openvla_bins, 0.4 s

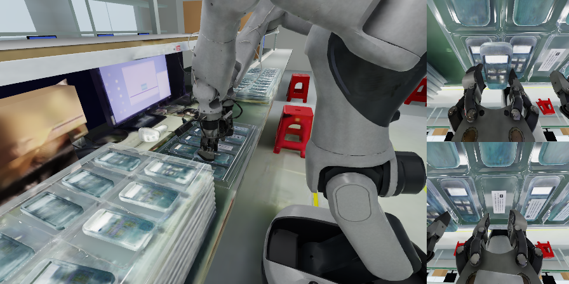R 49 -23 845, 1 87 50, 40 -46 80, 40. L -9 45 731, 0 87 50, 39 -46 80, 52. Camera 457, 0 -87 -50

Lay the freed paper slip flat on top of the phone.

128 146 138 128 128 128 85 128 128 128 128 128 128 82
